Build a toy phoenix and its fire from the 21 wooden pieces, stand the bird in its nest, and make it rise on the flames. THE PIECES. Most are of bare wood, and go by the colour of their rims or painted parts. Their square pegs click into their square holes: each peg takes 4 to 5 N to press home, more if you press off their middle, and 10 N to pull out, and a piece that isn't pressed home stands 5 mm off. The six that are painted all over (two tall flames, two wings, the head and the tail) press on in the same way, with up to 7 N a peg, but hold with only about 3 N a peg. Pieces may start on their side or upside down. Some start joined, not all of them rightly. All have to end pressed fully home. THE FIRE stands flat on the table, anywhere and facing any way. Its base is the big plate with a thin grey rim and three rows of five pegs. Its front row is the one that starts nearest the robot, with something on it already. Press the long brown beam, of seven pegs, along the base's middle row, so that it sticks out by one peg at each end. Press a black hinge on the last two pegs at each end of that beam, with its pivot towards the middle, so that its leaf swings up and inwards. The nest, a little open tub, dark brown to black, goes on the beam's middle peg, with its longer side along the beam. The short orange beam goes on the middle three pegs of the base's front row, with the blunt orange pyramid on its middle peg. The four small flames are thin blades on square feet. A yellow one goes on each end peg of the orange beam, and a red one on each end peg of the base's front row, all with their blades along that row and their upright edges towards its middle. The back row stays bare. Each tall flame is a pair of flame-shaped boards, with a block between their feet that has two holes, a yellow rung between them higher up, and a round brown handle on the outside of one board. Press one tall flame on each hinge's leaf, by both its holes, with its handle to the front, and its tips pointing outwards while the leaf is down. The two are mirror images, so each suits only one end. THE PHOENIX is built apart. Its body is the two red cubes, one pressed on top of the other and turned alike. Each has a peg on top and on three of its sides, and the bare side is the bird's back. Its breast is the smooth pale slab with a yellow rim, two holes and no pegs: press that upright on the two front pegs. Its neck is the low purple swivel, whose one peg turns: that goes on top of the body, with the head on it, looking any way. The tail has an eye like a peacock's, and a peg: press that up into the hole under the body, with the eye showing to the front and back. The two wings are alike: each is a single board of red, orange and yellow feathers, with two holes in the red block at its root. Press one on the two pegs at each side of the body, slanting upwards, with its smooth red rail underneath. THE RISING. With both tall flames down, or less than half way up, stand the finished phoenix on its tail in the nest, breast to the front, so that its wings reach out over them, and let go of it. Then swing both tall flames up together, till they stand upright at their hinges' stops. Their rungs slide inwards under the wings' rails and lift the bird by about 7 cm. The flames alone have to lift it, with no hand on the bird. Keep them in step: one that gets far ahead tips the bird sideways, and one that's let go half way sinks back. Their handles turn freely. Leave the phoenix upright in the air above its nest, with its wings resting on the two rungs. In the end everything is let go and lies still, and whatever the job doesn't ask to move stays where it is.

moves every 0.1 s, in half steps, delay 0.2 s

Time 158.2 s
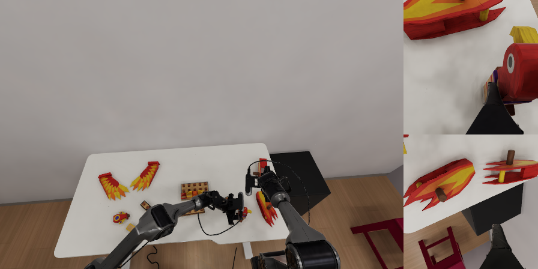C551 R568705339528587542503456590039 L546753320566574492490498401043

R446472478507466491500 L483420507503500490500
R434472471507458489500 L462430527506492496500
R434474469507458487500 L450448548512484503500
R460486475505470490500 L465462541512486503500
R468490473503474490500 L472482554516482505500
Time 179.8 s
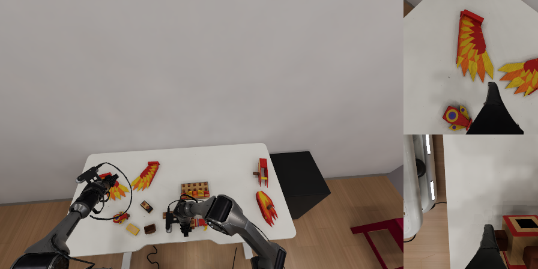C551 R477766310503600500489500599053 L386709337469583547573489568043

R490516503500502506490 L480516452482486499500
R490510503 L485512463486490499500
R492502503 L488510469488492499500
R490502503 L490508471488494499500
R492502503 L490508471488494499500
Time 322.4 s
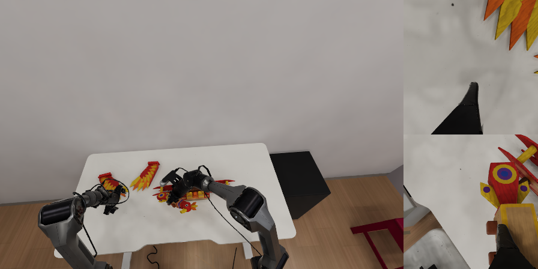C551 R464725331453588500557530577031 L387754339498594533542471586074

R544496500468542501490 L398498540520518556500
R542496497468544503490 L400490546522518556500
R540498497468544503490 L402484548524518556500
R541498495468542501490 L404480552524518556500
R539500495468542501490 L407476555524518556500
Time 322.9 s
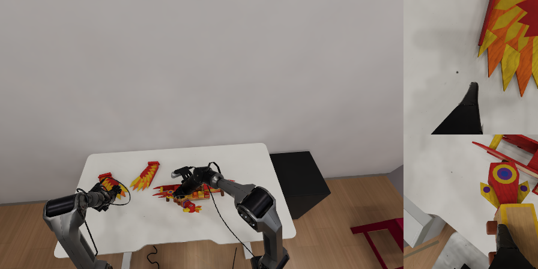C551 R473723333452588498575543550031 L375757344478588542562479576074

R539500493468542501490 L411474557524518556500
R535502493470538502490 L415476555522516552500
R529502492472532502490 L422478552520512548500
R521502492476526502490 L430478547521510540500
R515504491482520501490 L441476535518506531500
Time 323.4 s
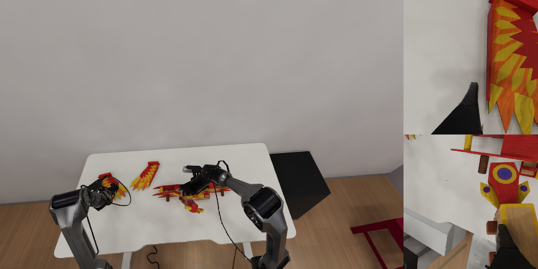C551 R480722333450586496584550520031 L364758353463577553577493564074

R513504491484518501490 L447478530516502523500
R513504491484516501490 L452482526515498519500
R513504491484516501490 L454484526515498517500
R511504491486514501490 L454484524515496515500
R511504491486514501490 L454482522515496515500
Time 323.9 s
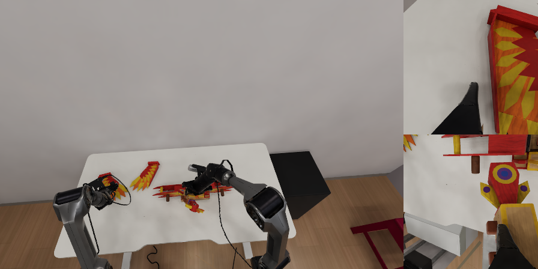C551 R483722334449586494586551506031 L360760357459572556580498560074

R511504491486514501490 L454482522513496513500
R509504491488512501490 L456480521513496513500
R505504490490508499490 L461478517513498513500
R503502490492504499490 L465478511511498513500
R501502490494502500490 L465476509511496513500
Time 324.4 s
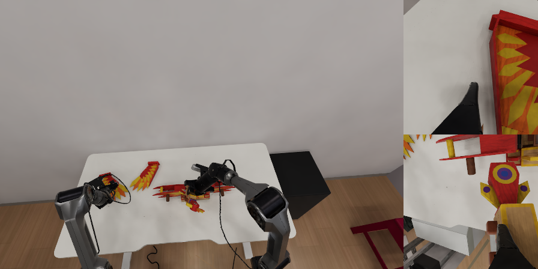C551 R485722334448585494585552497031 L358762359458571557580498560074

R501502492 L465476509513496513500
R501502492 L465476509513496511500
R500502494 L471476508511496511500
R500502494 L479480506509498507500
R500502496 L490486505506498504500
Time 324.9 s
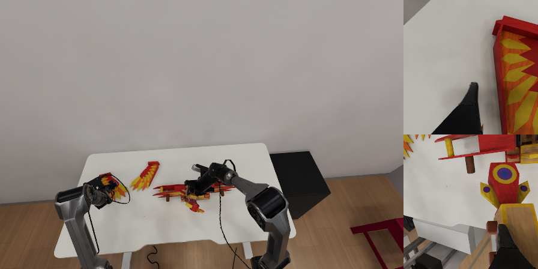C551 R485722333448585493586552496031 L355760360456568558579500561074

L494492504
L500496502
hold
hold
hold
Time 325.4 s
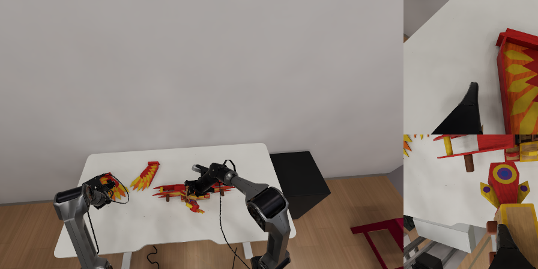C551 R485722333448585492586552495031 L354759360454566559579500561074

R510502499490514501490
R520502500480526502490
R528502502474536502490
R530502502472538502490
R528502502470538502490
R528502500470538502490
R526502500470538502490
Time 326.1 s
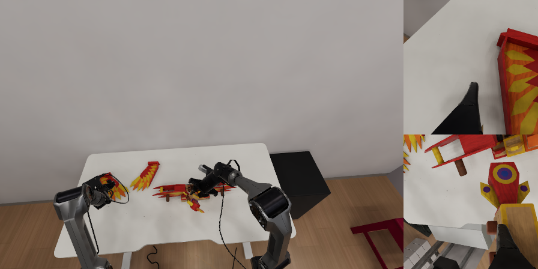C551 R490723332446583490581549468031 L354759360454566559579500562074

R526504500468538503490
R524504500468538503490
R524504500468536503490
R524506500468536501490
R524508500468536501490
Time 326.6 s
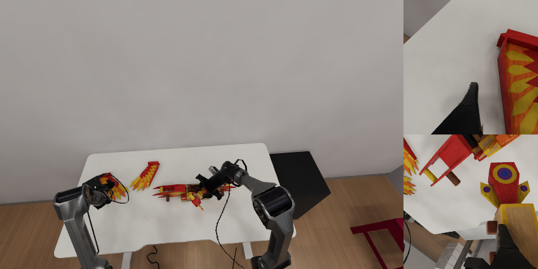C551 R495723333441580488568540439031 L354759360454566559579500562074

R522510500466536503490
R522510500466536503490
R520512500464536503490
R520514500464536503490
R520516500464536503490
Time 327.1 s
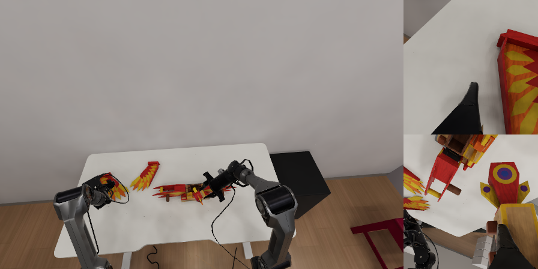C551 R499724334437576488548526416031 L354759360454566559579500562074

R520516500464536503490
R520516500461536505490
R520516500461536505490
R518516499461534505490
R518516501461534505490
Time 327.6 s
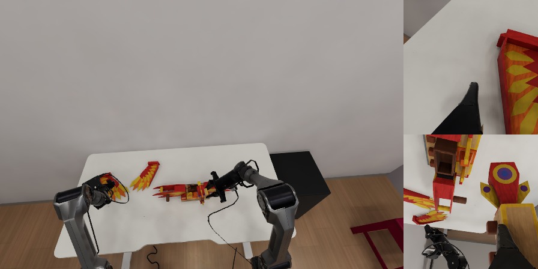C551 R504726335432572488524506403031 L354759360454566559579500562074

R518516501461534505490
R518516501461534507490
R518518501461534507490
R518518501459532507490
R518518501459532507490
